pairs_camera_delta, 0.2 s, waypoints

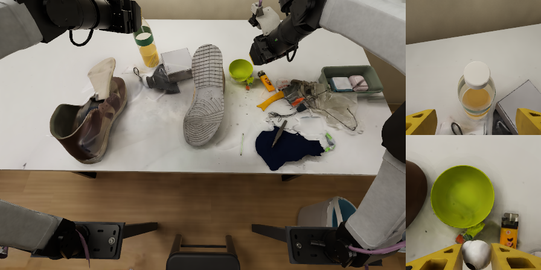R 163 -224 557, -21 1 98, 88 -43 19, 20. L -196 -295 474, 17 -50 85, 98 18 -9, 58. Camera 542, -1 -39 -92

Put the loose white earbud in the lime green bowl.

R: position x=-22 y=-6 z=+20 rotation rx=+1.4 ry=-1.6 rz=-2.8 grip=-2 | L: position x=+0 y=+0 z=+0
